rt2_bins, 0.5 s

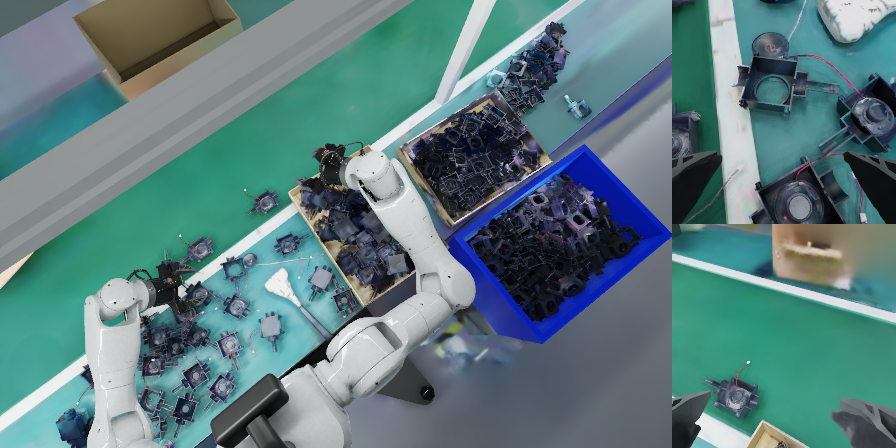R 462 -397 273, 73 33 -59, 40 -92 -1, 79. L 438 45 97, -11 -57 -82, -98 21 -2, 79. Camera 61 -172 1260, 22 -18 -96, -62 -78 0

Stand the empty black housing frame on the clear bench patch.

0 128 128 128 128 128 128 0 136 103 124 137 127 93 0
